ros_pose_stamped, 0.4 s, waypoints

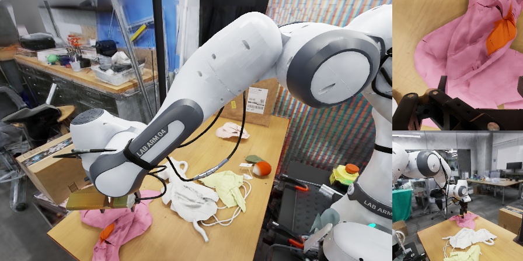R 641 337 59, 0 0 -100, 83 56 0, 88. Camera 260 536 609, 41 -73 -55, -86 -51 3
pose: {position: {x: 0.6415, y: 0.3372, z: 0.0595}, orientation: {x: -0.469, y: -0.883, z: 0.001, w: 0.001}}
gripper: {position: 0.0876}

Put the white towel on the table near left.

pose: {position: {x: 0.6113, y: 0.2938, z: 0.1365}, orientation: {x: -0.339, y: -0.941, z: -0.001, w: -0.001}}
